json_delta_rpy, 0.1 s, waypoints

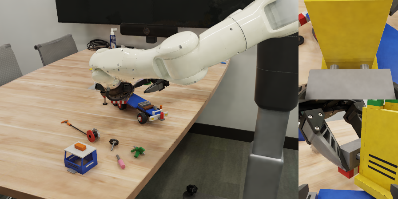R 491 -20 100, 49 83 -25, 86 -51 1, 69. L 556 60 87, 16 -69 -70, -98 -21 -1, 62. Camera 47 1043 529, 33 -86 -38, -93 -36 -1

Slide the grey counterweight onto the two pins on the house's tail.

{"right": {"position": {"x": 0.1, "y": 0.7, "z": -0.4}, "rotation": {"roll": -0.5, "pitch": -0.1, "yaw": 0.4}, "grip": 0.78}, "left": {"position": {"x": 2.2, "y": -7.9, "z": 0.1}, "rotation": {"roll": -0.2, "pitch": -0.6, "yaw": 0.5}, "grip": 0.55}}
